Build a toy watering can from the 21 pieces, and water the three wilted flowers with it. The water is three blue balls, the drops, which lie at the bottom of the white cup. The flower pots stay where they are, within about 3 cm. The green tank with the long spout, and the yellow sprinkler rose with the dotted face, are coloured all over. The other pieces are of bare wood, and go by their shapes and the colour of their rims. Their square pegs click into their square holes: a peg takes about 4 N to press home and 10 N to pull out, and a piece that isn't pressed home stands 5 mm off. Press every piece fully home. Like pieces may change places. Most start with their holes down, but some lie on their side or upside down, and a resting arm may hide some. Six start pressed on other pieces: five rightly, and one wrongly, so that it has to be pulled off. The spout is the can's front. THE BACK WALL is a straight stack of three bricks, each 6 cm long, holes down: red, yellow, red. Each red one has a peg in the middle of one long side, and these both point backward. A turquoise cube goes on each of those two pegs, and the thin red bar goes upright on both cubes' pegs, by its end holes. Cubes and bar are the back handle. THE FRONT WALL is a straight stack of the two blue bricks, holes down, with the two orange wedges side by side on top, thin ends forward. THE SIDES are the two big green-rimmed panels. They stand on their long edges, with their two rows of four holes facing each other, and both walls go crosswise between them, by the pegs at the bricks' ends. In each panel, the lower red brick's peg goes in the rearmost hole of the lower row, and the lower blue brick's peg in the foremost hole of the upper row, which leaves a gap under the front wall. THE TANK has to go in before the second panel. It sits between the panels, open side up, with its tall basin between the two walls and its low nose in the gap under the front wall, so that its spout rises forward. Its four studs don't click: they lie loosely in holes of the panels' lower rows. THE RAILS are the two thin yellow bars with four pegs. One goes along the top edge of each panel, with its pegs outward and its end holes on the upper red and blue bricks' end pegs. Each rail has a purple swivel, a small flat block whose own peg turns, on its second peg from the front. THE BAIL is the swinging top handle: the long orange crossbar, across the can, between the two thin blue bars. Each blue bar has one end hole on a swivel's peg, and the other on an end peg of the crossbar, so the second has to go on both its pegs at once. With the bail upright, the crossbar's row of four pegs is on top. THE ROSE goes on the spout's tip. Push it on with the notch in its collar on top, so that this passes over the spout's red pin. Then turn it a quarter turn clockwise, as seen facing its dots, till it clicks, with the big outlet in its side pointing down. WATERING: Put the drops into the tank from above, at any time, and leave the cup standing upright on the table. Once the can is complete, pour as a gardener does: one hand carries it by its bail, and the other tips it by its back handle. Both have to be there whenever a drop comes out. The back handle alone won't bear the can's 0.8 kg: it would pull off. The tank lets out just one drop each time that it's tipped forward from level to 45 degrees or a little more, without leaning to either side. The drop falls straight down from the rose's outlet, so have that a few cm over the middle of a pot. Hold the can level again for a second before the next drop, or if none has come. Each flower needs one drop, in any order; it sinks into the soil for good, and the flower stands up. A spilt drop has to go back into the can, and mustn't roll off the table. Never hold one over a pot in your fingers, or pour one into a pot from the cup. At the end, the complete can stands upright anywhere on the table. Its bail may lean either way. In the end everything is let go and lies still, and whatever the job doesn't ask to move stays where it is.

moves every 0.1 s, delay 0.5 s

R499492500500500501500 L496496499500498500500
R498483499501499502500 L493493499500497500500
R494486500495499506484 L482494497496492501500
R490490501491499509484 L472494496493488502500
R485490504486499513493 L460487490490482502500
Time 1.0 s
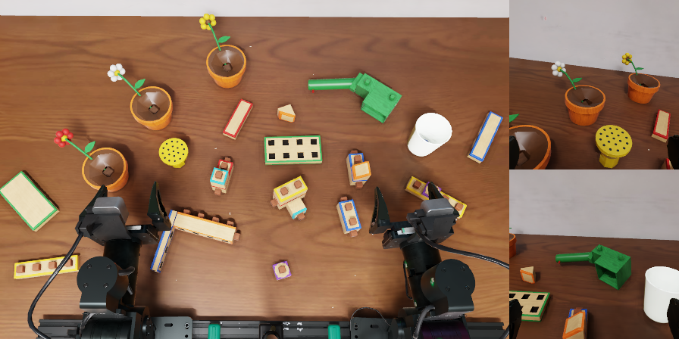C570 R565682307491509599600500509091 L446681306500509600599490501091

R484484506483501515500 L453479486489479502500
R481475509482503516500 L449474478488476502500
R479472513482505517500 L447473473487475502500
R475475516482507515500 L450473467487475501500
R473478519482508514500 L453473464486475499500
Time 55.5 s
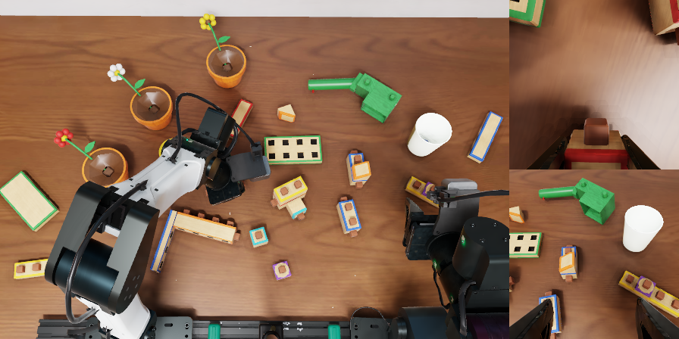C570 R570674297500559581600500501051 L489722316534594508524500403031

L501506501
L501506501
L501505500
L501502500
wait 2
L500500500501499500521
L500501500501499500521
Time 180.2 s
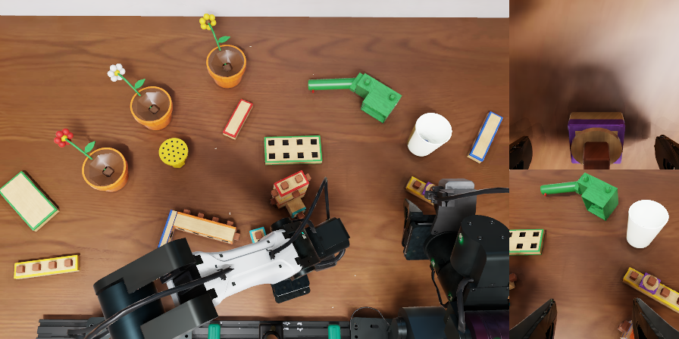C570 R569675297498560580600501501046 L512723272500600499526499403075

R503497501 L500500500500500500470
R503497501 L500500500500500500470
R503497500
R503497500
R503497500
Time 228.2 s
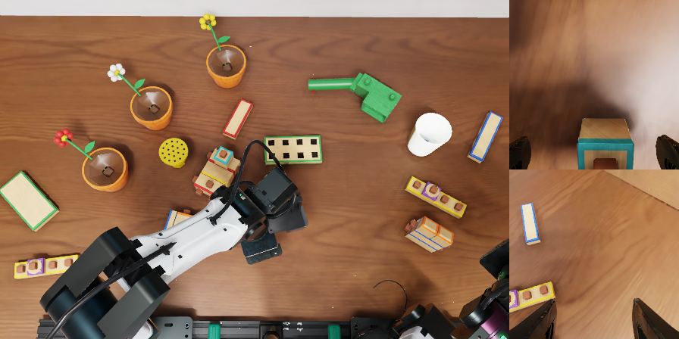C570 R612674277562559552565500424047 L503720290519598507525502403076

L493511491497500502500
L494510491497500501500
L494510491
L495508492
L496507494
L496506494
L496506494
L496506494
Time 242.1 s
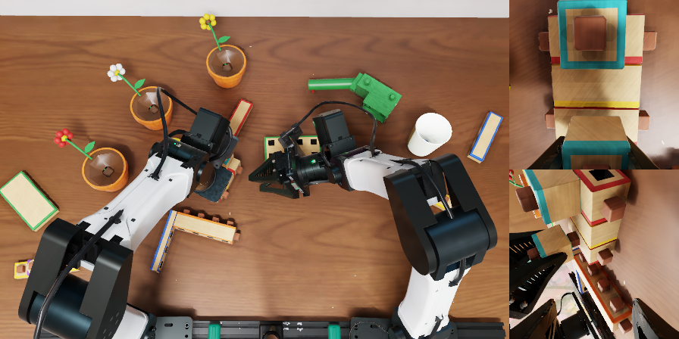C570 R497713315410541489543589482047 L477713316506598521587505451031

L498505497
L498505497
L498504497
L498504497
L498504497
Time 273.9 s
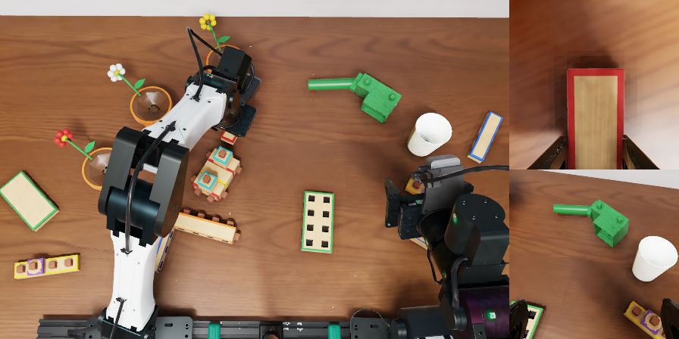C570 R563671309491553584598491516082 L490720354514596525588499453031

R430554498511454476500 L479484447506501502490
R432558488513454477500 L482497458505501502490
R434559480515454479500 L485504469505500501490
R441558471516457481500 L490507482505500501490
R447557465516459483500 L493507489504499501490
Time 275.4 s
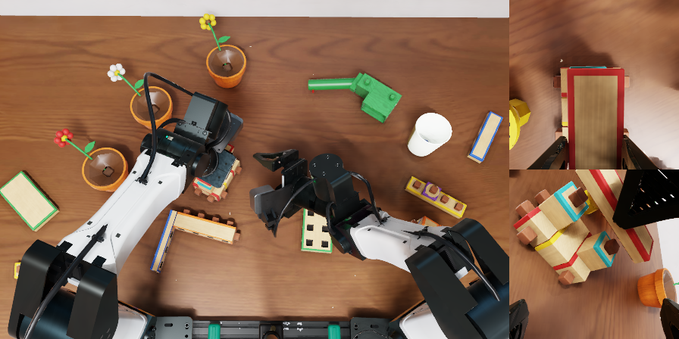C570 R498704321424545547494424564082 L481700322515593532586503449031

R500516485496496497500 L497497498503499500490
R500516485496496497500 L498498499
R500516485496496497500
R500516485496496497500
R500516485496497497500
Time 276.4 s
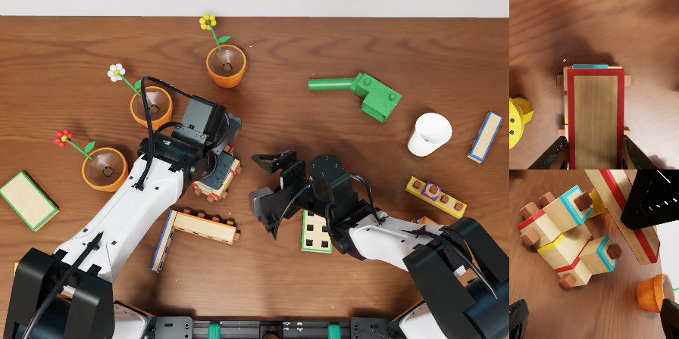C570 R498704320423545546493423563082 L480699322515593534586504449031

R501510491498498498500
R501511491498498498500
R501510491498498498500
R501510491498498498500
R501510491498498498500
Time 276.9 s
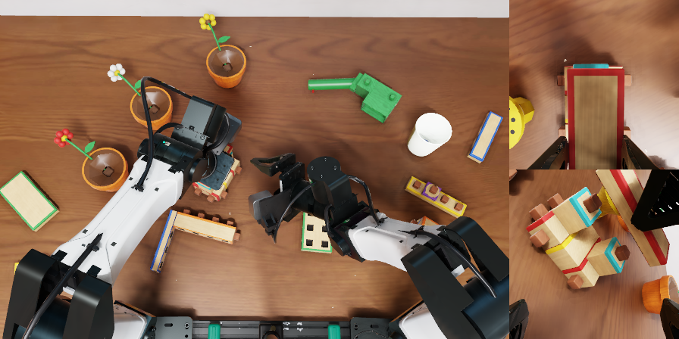C570 R498706319423546545492424564082 L480699322515593535586505449031

R501510491498498498500
R501511491497498498500
R500509492498498499500
R500506494
R500505495
R499503497
R499502497
R499502497
R499502497 L500504500
R499502497 L500507500
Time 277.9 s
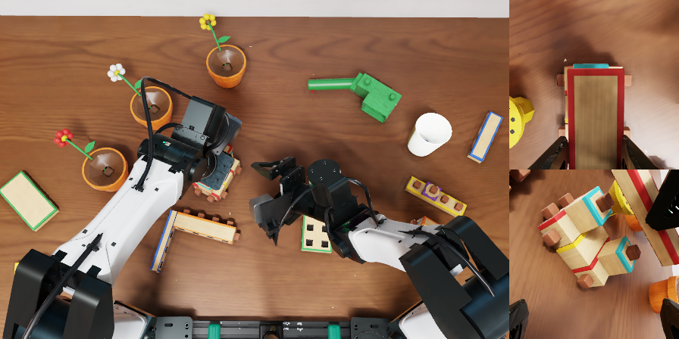C570 R498708318424548543490425565082 L480699322515593535586505450031

R499502497 L500510501
R500502497 L499512502
R500502498 L499512503
R500502498 L498513502497500501490
R500501498 L498513502496500502490
R500501499 L498513501496500502490
R500502499 L499511501497500501490
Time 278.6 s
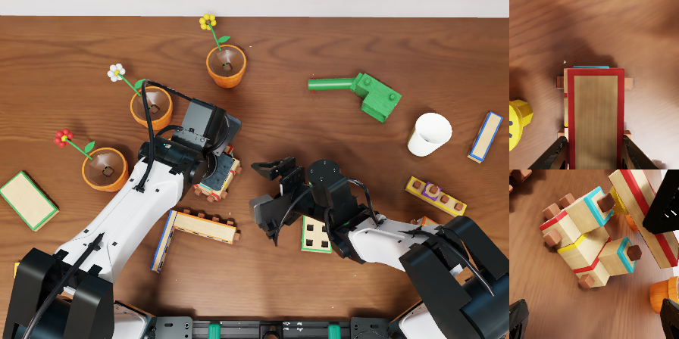C570 R498708317423548543490425565082 L481701323516592537586505450031

R500501499 L499508501
R500501499 L499509501
L498509500497500501490
L498509500497500501490
L499509500497500501490
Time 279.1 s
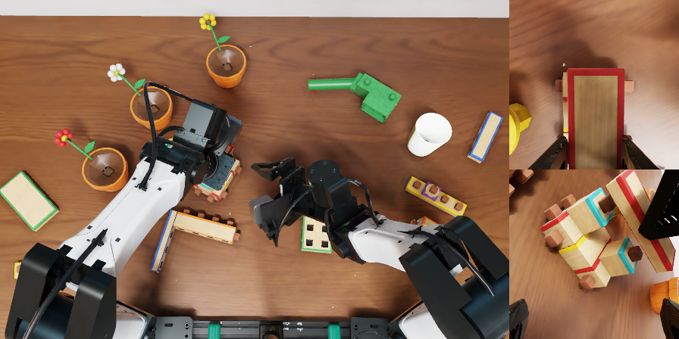C570 R498708317423548543490425565082 L481702323516592536586505450031

L499509500497500501490
L499509500497500501490
L499509500497500501490
L499509500497500501490
L499507500
L499503501
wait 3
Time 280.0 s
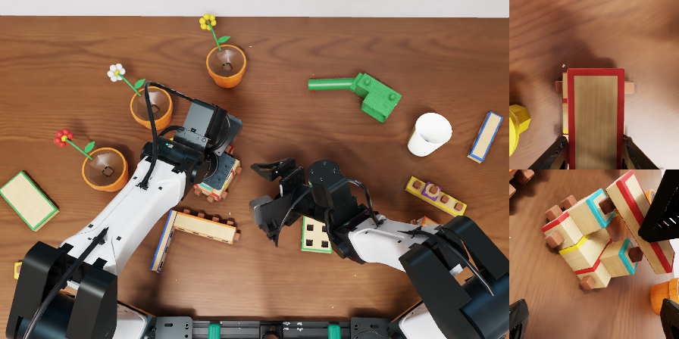C570 R498708317423548542489425565082 L481703323515592535586505450031

L498500502
L496499504501500500490
L497498504
L498498503
L499498502
L499498502
L499498502
L499498502
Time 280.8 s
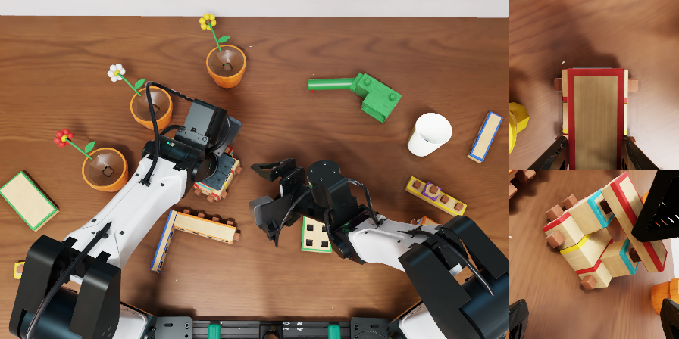C570 R498708317423548542489425565082 L480704323515593535587505450031

L500498502
L500498501
hold
hold
L500498501
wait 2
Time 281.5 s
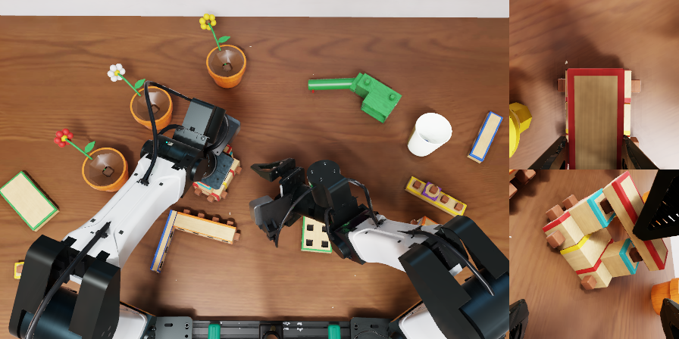C570 R498708317423548542489425565082 L480704324515593535587505450031

hold
hold
hold
hold
hold
L501499501
L502499500
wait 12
L500502500
L500504500499500500490
L499506498498500501490
L499509497497500501490
L498511496496500502490
L498514495495500502490
L496516494494500503490
L494517494494499503490
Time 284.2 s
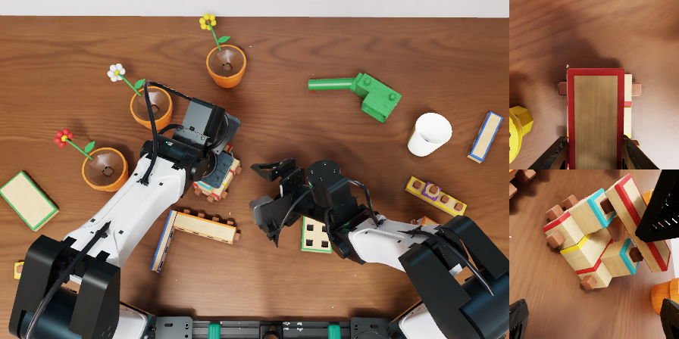C570 R498708317423548542489425565082 L480704324515592536586505450031

L495514494495499503490
L496514494495500503490
L496514494495500503490
L496514494495500503490
L496514494495500503490
L496514494495500503490
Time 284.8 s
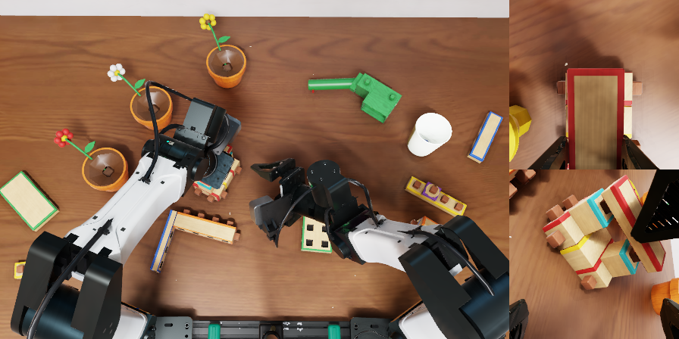C570 R498708317423548542489425565082 L480705324515593535586505450031

L496513494495500503490
L496513494495500503490
L497514492494500503490
L498515490493500502490
L498516488493501502490
L499511487494501501490
L499512485493501501490
L500513483492501501490
L500512484493501501490
L500512485493501501490
L500512485493501501490
L500512485493501501490
L500512485493501501490
L500512485493501501490
L500512486493501500490
L500512485493501500490
L498514487493500500490
L495517488492500500490
L495519486491500499490
L496522485490500498490
L494529480488500499490
L493535475486500501490
L491540469484500502490
L488544463481500504490
L487549459479501505490
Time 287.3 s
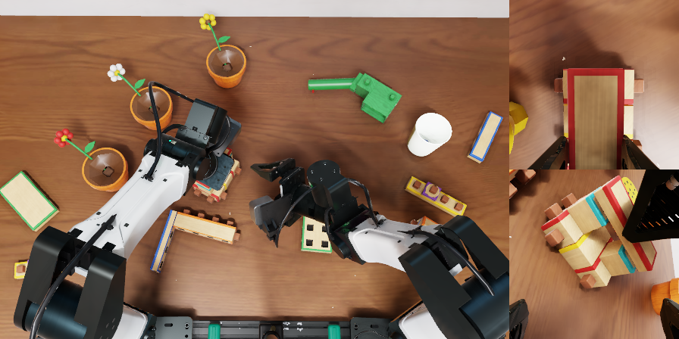C570 R498708317423548542489425565082 L479707323514594532586505450031

L486551456478501505490
L486548457479500505490
L486547457479500505490
L486546458479500505490
L486546458480501506490
L492528475488501503490
L498510491496501500490
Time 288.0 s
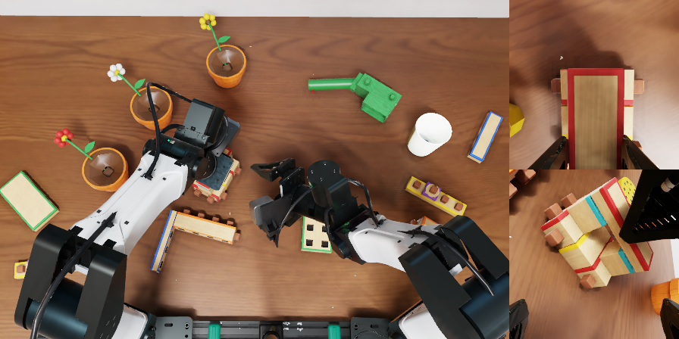C570 R498708317423548542489425565082 L479708323515594531587503450031

L501499500500500498490
L504489508504500497490
L503493504502501498490
L502496501
L502496502
L501496502
L501496502
L502496501
L502496501
L502496501
L502496501
L502496501
L501496501
L501496502
L501496501
L502496501
L502496501
L502496501
L501496501
L501496502
L501496501
L502496501
L502496501
L502496501
L502496502
L501496502
L502496501
L502496501
L502496501
R501500501497501500500 L501496501
R502500502494503501500 L502496501
R506498505486507503473 L502494500500500498490
R509493510480511506473 L502492499
R513483515472518510487 L506485498500498496490
R516473520467524513500 L510479497501496494490
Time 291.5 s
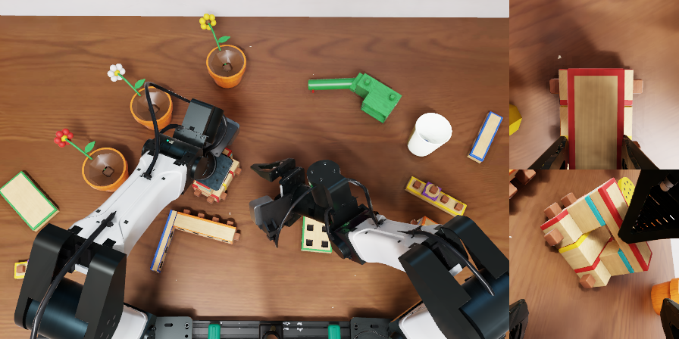C570 R498709317423548542489425566082 L480708323516594531587501450031

R519465518462529516500 L516475492501489488490
R521462516459533517500 L521473489501483484490
R523460511457535517500 L529471482500475476490
R523457508457537517500 L534474477497468471490
R524454504458538517500 L538476473493463465490
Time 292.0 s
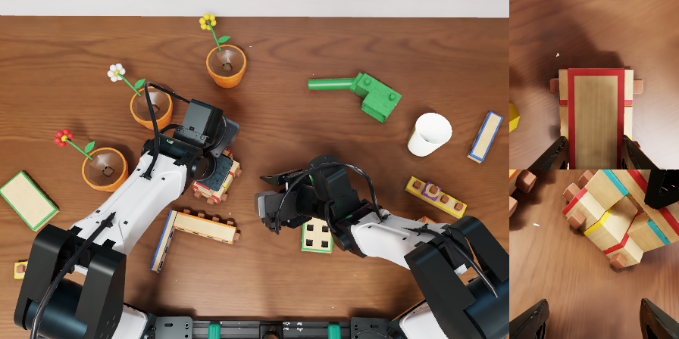C570 R504714316430562534501452588056 L479708321516595528587499451031

R524452500458540517500 L539476471489461461490
R523450496459540517500 L535476471485463460490
R521449493459540516500 L532476472483465461490
R517452492463538515500 L526478478484471467490
R513455492467535513500 L521480482485477472490
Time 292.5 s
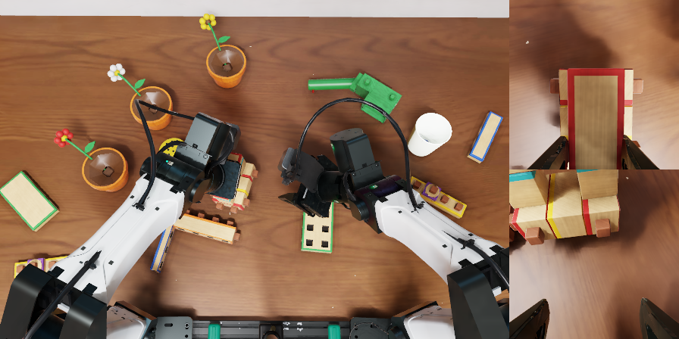C570 R515708315435572524542507591056 L489700315530589535594480472031

R507465494475528511500 L513483490489484480490
R502472498482523509500 L509485495493489485490
R498481501489515507500 L506488499497493490490
R497485503494510505500 L505490500499497494490
R497487504499506504500 L504492500500499496490
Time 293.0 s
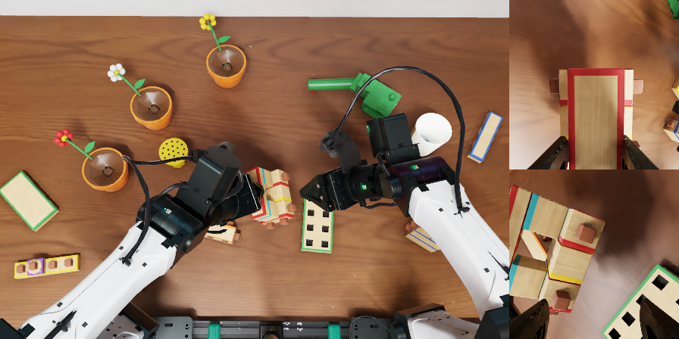C570 R526695306436576512573556540056 L502691305551576540578439514031

R497488505501504503500 L504492500500500496490
R498488504502503502500 L504492500501500497490
R498489503502502502500 L504492500501500497490
R498489503503501502500 L504492500501500497490
R499489503504500502500 L503492501501500497490
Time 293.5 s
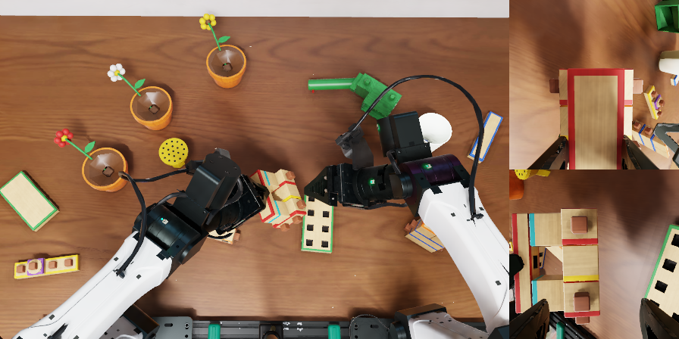C570 R526691304434574510575566508056 L504689304556572541567432528031

R499489502504500501500 L503492501502500497490
R499489502504500501500 L503492501502500497490
R499489502503500501500 L503492501502500497490
R499489502504500501500 L503492501502501498490
R499489502504500501500 L503492501502501498490
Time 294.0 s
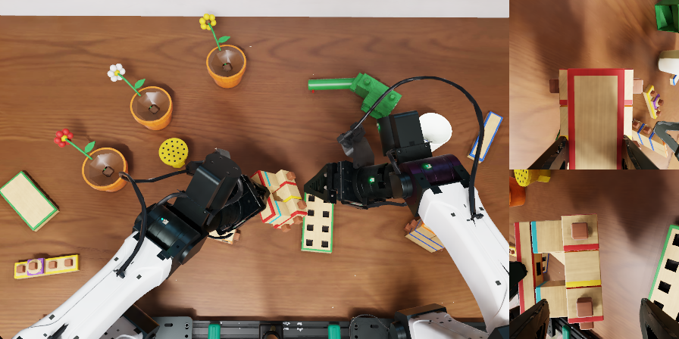C570 R526691304433574511574567504056 L504689303556572540567431529031

R499489502504500501500 L503492501502500497490
R499489502504500501500 L503492501502500497490
R499489502504500501500 L503492501502500498490
R499491502503500501500 L503492501502501498490
R499493502 L503492501502501497490
R499495502 L503492501502500497490
R499495502 L503492501502500497490
R499495502 L503492501502500498490
R499495502 L503492501502500498490
R499496502 L503492501502500498490
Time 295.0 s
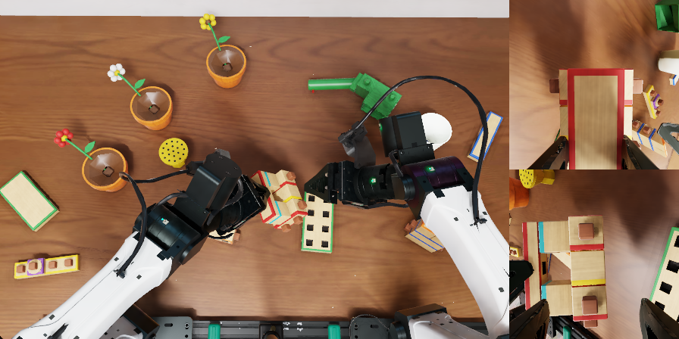C570 R526689304433573513574567506056 L504689303556572540567431529031

R499498501 L502492502502500498490
L502492502502500498490
L502492502502500498490
L502492502502500497490
L502492502502500497490
L502492502
L502493501
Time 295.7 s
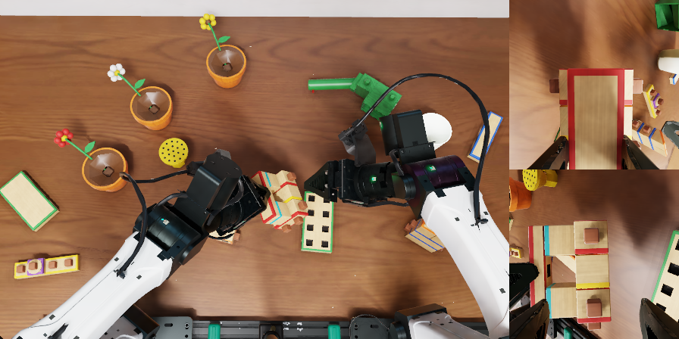C570 R526688305433573513574567506056 L504689303557572540567431529031

L503493501
L502495500
L502496501
L501496501
R498501500500499501500 L501496501
R496503500 L502496500
R492508501500498502500 L502496500
R489513500499497503500 L502496501
R487520498496497503500 L501496501
R486528495494498502500 L501496501
R486531494493499500500 L501496501
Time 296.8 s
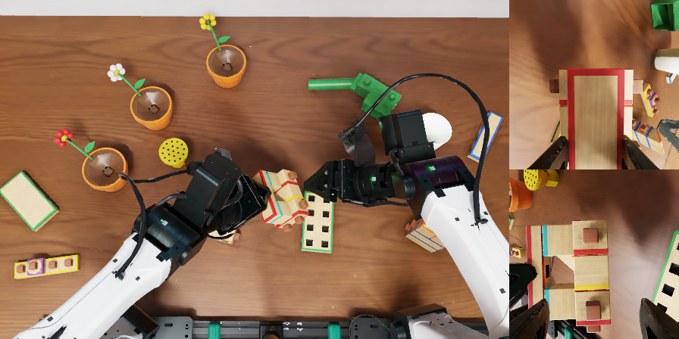C570 R525688305432572513573567507056 L505688303557571541566430528031

R486531493493500499500 L502496501
R489529494493501499500 L502496500
R493529494493502498500 L502497500
R497527495493502497500 L501497501
R499525494493502496500 L501496501
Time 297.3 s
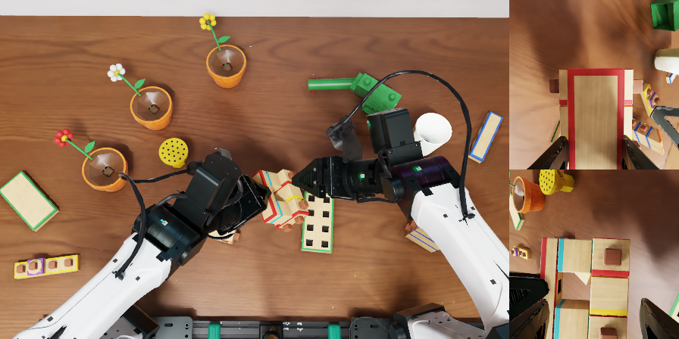C570 R519689308428568514570570514056 L505688303557571541566430528031

R500524493493501496500 L502495501
R501523493494501497500 L503494501
R502522492494501497500 L504493501
R502521492494500497500 L504492501
R503521491494500496500 L504492500
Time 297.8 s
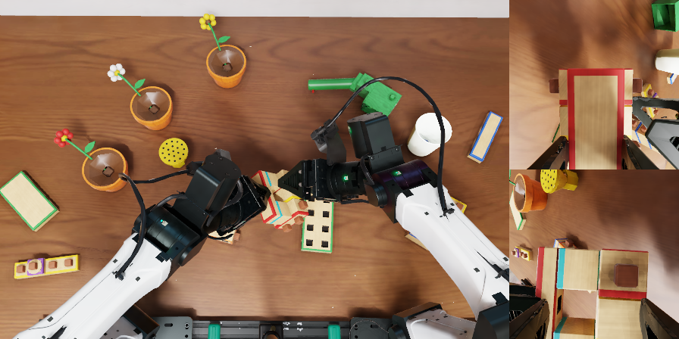C570 R514693308427567513568572514056 L504688303557571541566431529031

R503521491494500496500 L505492500
R503521492494500497500 L505492500
R503521492494500497500 L504492501
R503521491494500497500 L504492501
R503520491494500497500 L504492501
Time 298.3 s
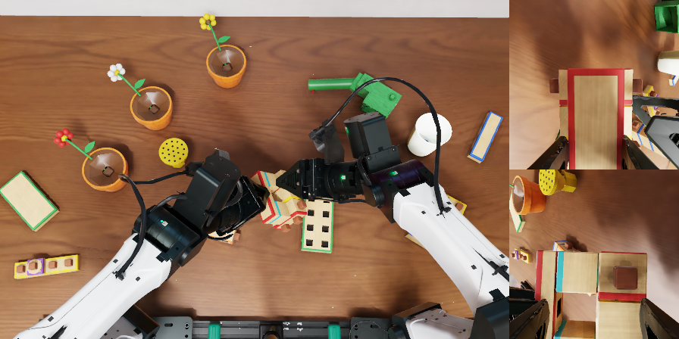C570 R513694309427567514568572513056 L504689303556572541567431529031

R503520491494500497500 L505492501
R503520491494500497500 L505492501
R503520491494500497500 L504492501
R503520491494500497500 L504492501
R503519492495500497500 L505492501
R502514494496500497500 L506490502502501497490
R502509496497500498500 L506488504502501497490
R502502500 L504489503502501498490
R502498503 L504489503502501498490
R502498503 L504489504
R502498503 L504489504
R502498503 L504490504
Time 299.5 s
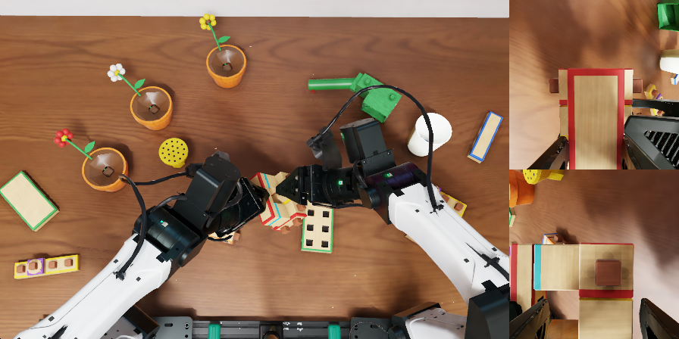C570 R513699306428569509570571510056 L504689303557572540567431529031

R502498503 L504489504
R502498503 L504490504
R502498503 L504490504
R502498503 L504490504
R501498503 L504490504
R501498502502501500460 L504490504
R500497502502501500460 L504490504
R499496501501500501466 L503491504
R499496501501500501469 L503491504
R498496501501500501469 L503492503
R499496501501500501469 L504492503
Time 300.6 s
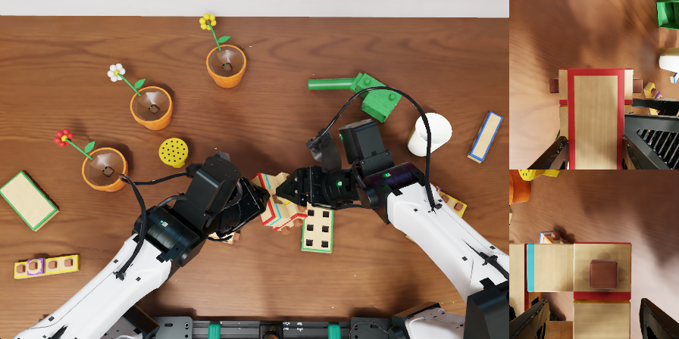C570 R514700306430570509571570509034 L504689303557572540566431529031

R499496501 L503492503
R499496501 L503492504
R499496501 L503492504
R499496501 L503492503
R499496501 L503492503
R499496501 L503492503
R499496501 L503492504
R499496501 L503492504
R499497501 L503493503
R498497501 L503493503
R498498500 L503494503
R498498501 L503493503
R498498500 L503494503
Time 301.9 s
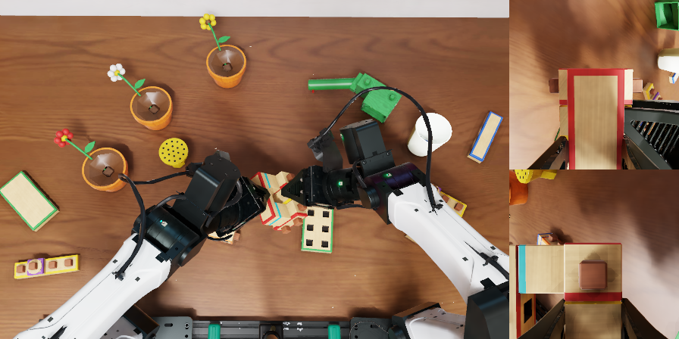C570 R514700306430570510571570509032 L504689303557572540566431529031

R498498500 L503494503
R498498500 L503494503
R499498500 L503494503
R498498501 L503494503
R498498500 L503494502
R498499500 L503495502
R498499500 L502495502
L502495502
L502495502
L502495502
L502495502
L502495502
L502496502501500498517
L502496502501500498517
L502497501500500498515
L500503498
L500503498
L500503498
L499503498
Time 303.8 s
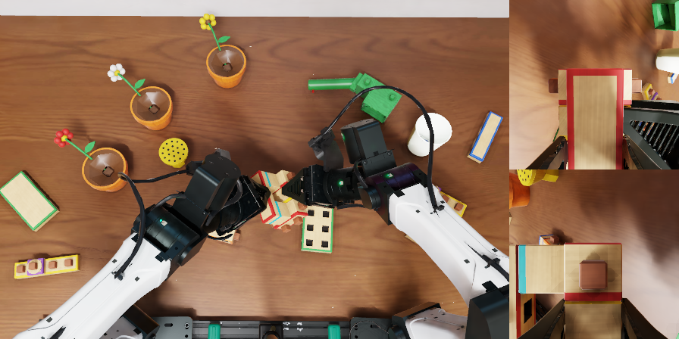C570 R514699306429570511571570509032 L505687303558571541566430528039

R501501498503497499490 L499502498
R502501497505495498490 L498500498
R505501493510489494490 L497493499501500500500
R508501490515484490490 L497486500503500499500
R514502485523476485490 L493483499503500499500
R519507480529468480490 L488482499503499500500
R524511475532461475490 L487486500502499500500
R528513473534455473490 L488491501500499500500
R529504480536453476490 L490534488485502503500
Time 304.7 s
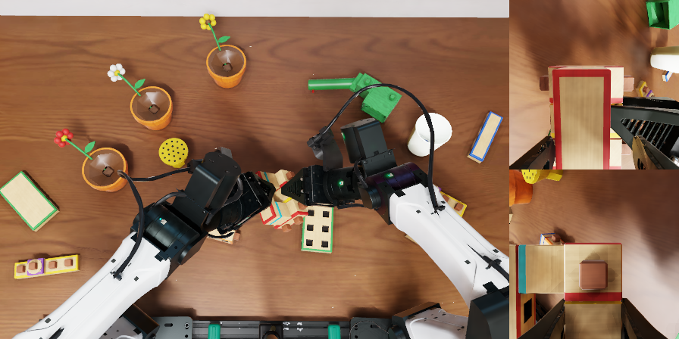C570 R514697306430570511571568518032 L506685302560570539565429528047

R531501481535451477490 L493565480474504504500
R529503482530453479490 L500580476466506500500
R528505484526455480490 L504585470461507497500
R524509487520463484490 L504583464458507494500
R521512490515471487490 L502576460457506493500
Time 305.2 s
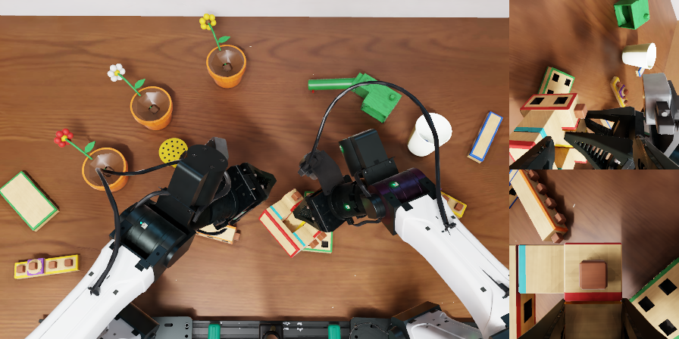C570 R522699297444583506567541562032 L505674303565564542559423525047

R516514493510481491490 L498562459462504493500
R512514494506488493490 L494551460467503495500
R508511496504493495490 L491540464474502497500
R506508498503497497490 L489534468479501500500
R505506499 L487531471483500502500
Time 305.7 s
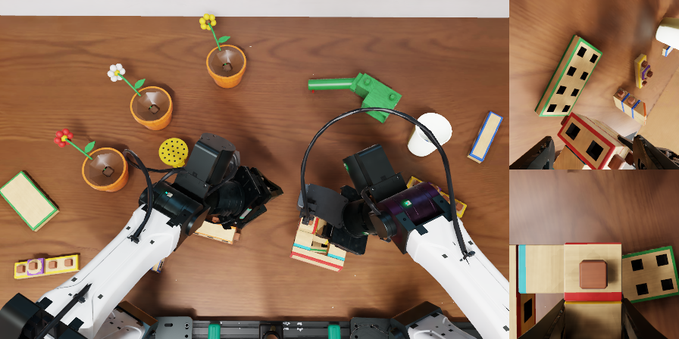C570 R530699291460591508526503596032 L510692302573567514557430544047

R505505498 L486529474486499504500
R505504498 L485530475487499506500
R505504498 L484531476488499506500
R505504499 L484531476488499506500
R505504499 L484531476488499507500
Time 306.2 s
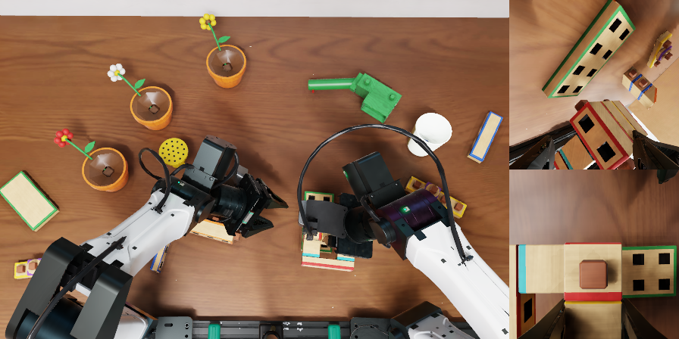C570 R533702289465593508512496599032 L513700297580559494552436557047

R505504499 L484531476488499507500
R505504498 L484531477488499507500
R505504498 L484531477488499507500
R504502499 L484531477488499507500
R503501500 L484530477488499507500
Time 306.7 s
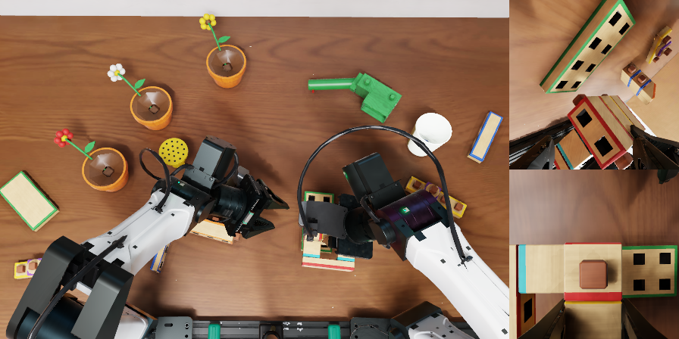C570 R533702289465593508512496599032 L513700297581558494551436557047

R503501500 L484530477489499507500
R503501500 L486526479490499506500
R503501500 L487523481491499505500
R503501500 L488523481492499505500
R503501499 L488523481492499505500
